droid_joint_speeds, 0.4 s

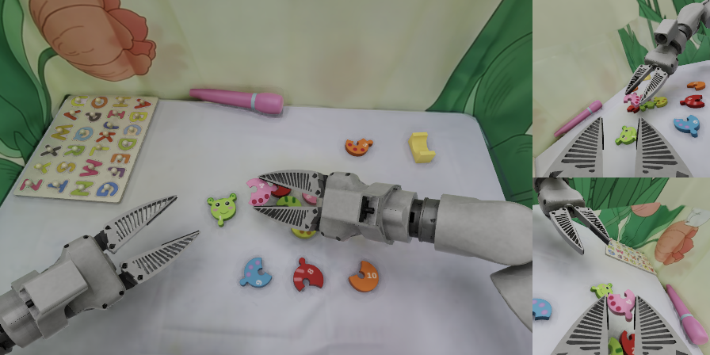R joints -61 -36 -21 -96 0 7 51, 534 17 77, 34 85 -40, 87 -13 47, 45. L joints 101 27 -13 -115 -3 -11 -43, 469 149 101, 70 -68 -23, -70 -59 -40, 58. Camera 268 -11 562, 52 5 -85, 5 -100 -3

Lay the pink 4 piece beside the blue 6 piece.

[0.71, 0.23, -0.36, 0.97, -0.07, 0.97, 0.44, 0.75, -0.75, 0.26, 0.39, 0.70, 0.15, -0.57, -0.32, 0.51]
